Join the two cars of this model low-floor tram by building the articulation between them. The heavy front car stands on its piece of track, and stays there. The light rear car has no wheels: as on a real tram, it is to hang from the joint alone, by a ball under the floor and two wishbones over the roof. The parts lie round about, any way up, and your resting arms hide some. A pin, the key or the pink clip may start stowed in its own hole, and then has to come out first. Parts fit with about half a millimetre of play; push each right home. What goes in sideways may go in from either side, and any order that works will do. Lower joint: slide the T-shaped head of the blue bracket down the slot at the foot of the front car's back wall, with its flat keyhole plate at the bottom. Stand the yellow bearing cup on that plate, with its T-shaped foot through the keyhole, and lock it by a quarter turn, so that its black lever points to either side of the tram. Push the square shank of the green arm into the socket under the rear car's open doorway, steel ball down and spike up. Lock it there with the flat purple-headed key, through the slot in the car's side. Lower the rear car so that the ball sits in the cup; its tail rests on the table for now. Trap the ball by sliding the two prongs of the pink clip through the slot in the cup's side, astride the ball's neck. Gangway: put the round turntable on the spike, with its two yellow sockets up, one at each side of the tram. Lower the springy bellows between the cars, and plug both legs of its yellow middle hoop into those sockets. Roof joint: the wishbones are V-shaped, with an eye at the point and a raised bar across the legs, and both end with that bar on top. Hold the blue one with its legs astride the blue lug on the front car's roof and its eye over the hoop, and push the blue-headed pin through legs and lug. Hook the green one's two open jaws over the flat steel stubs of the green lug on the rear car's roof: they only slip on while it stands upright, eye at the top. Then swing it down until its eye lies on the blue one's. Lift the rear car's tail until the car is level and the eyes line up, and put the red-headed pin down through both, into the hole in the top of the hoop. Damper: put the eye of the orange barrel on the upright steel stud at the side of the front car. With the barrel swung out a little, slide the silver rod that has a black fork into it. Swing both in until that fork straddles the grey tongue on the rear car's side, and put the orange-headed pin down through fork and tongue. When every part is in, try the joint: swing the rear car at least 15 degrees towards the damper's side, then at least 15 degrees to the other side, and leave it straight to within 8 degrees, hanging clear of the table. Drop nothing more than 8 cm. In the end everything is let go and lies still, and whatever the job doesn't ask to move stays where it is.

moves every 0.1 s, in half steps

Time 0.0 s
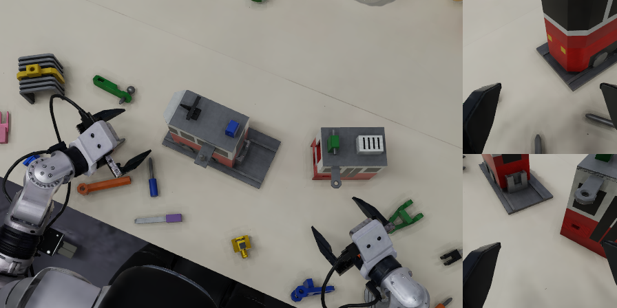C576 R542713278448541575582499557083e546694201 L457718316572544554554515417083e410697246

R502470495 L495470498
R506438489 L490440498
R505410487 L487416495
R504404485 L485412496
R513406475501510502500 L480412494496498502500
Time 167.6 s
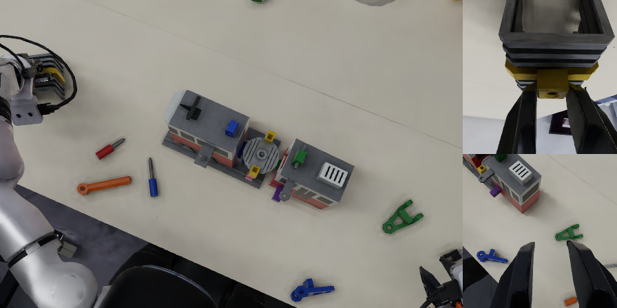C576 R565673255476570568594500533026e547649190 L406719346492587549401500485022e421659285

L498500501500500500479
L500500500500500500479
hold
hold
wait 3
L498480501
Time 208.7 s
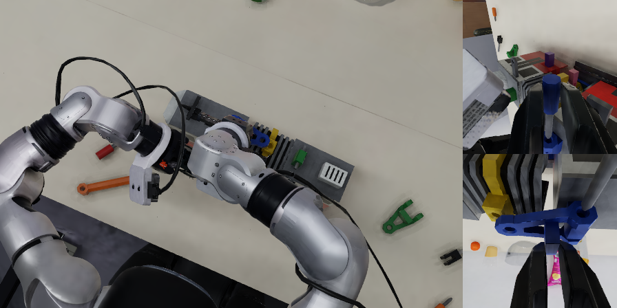C576 R504694310528584547410505543010e526641258 L489699290569565468441576527013e422673285

L502500510
L503500512
L505500511
L505500511
L505500511
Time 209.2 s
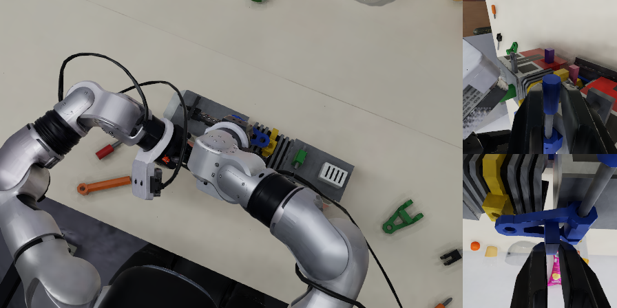C576 R504694310528584547410505543010e526641258 L490699292569565468441576527013e423673286

L503498512
L501498508
L500498504
hold
hold
L503498507
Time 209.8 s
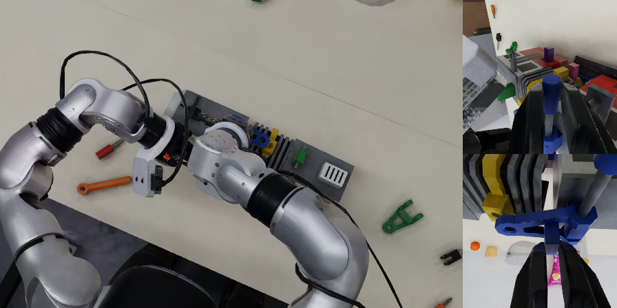C576 R504694310528584547410505543010e526641258 L491700293569565467441576528013e425673286

L506498513
L507498510
L505500511
L506500513502498499490
L510500518
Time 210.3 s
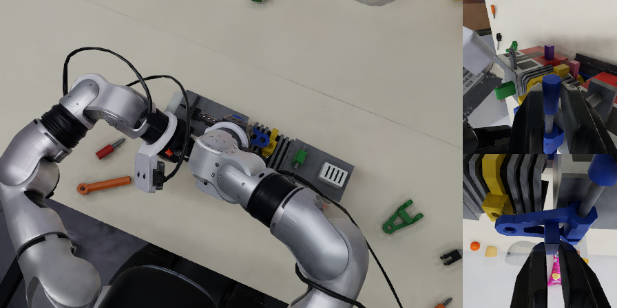C576 R504694310528584547410505543010e526641258 L492700295568565467442576528013e427673287

L510498522502494499490
L506498515
L501498508
L501498506
L501498506
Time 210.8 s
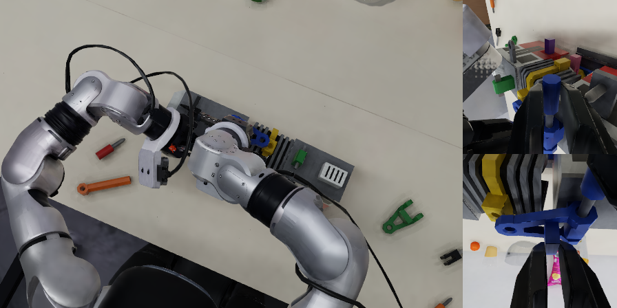C576 R504694310528584547410505543010e526641258 L493700296569565468441576527013e428673288

L500498504
L500498504
L502498504
L500498504
L500498504
L500498504
hold
L502498505
L505498511
L506498513
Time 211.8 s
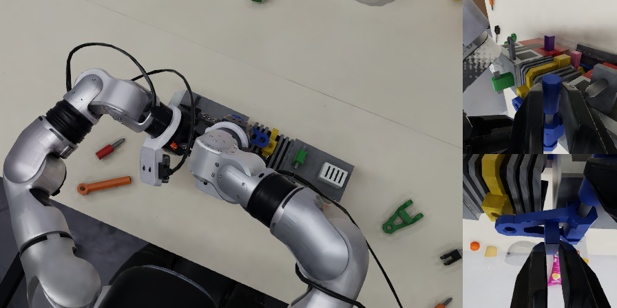C576 R504694310528584547410505543010e526641258 L493700298569565469441576527013e429673288

L506498513
L505498511
L505498511
L505498511
L506500515
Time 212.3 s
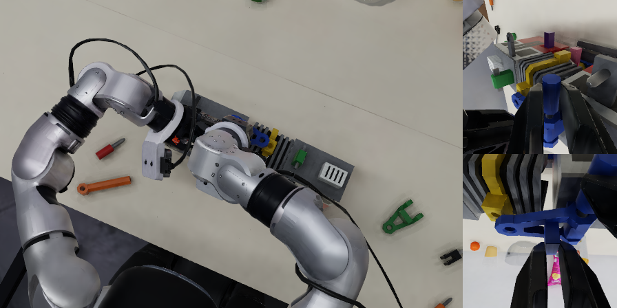C576 R504694310528584547410505543010e526641258 L494700299568565467442576529013e432673290

L506500515
L506498513
L502498504
hold
hold
R500500500500500500536 L500500500500500500514
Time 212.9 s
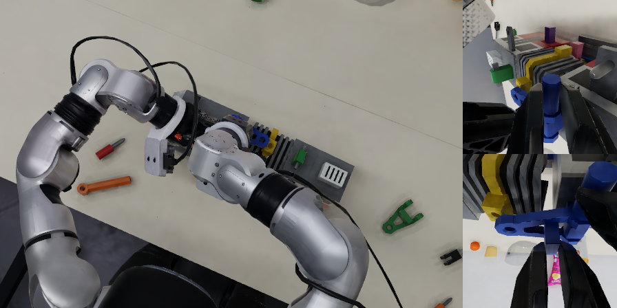C576 R504694310528584547410505543014e526641258 L495700301569565469441576527014e433673290

R500500500500500500536 L500500500500500500512
R498500501500500500527 L499500498500500500509
R498500501500500500507 L500502491
L492492497
L480482504
